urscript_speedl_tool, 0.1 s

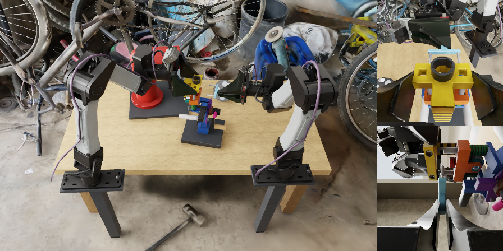R 122 758 822, -99 1 16, 1 100 0, 10. L 29 737 846, 98 -5 -20, -20 2 -98, 78. Camera 1402, 0 75 66, 100 0 0

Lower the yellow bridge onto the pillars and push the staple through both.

speedl(in_tool([0.000, 0.000, 0.000, 0.00, 0.00, 0.00]), a=5) # right
rq_move(255) # right
speedl(in_tool([0.010, -0.002, -0.002, 0.00, 0.02, 0.05]), a=5) # left
rq_move(145) # left
